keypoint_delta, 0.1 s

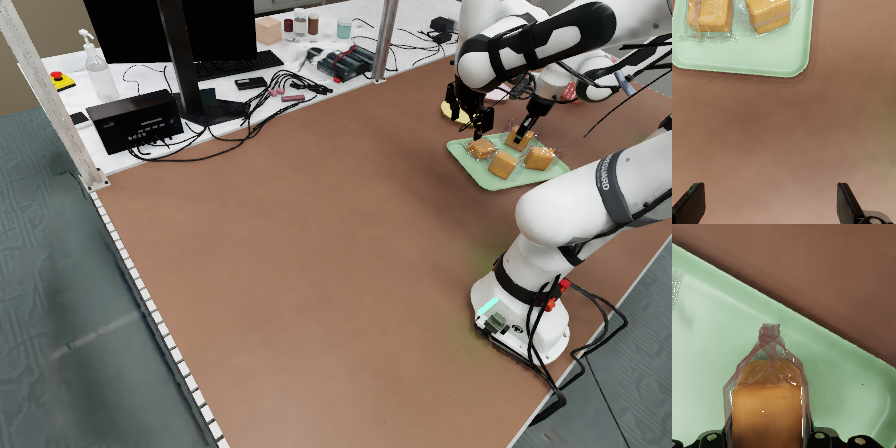R 736 718 1112, 0 100 6, 64 -4 76, 42. L 386 514 812, 28 95 14, 42 0 -91, 89. Camera 767, 7 75 66, 100 -10 0

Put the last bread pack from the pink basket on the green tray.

R496499496500500498499500498 L500500500
